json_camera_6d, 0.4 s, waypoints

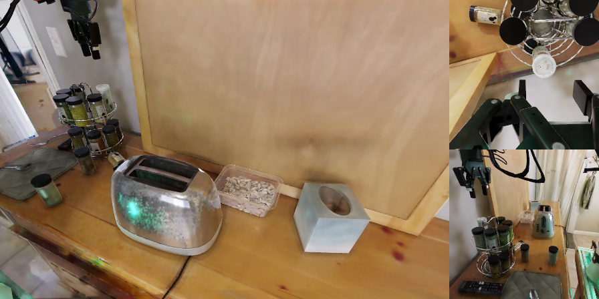R -426 -304 700, -3 83 56, -79 -36 49, 55. Camera 519, 5 -82 -58
{"arm": {"position": [-0.426, -0.304, 0.700], "rotation": [-0.607, 0.426, -0.671, -0.794, -0.358, 0.491], "gripper": 0.055}}

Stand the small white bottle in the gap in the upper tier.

{"done": true}
